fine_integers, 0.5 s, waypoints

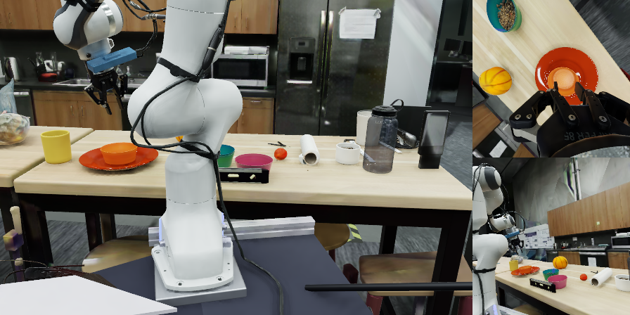R 442 186 196, 13 -22 -97, -48 84 -26, 40. Camera -806 75 443, 93 -20 -32, -21 -98 0
44234,18625,19618,-7856,29426,-3796,4022

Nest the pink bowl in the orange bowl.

42448,1084,15321,-4656,30419,-3947,3943
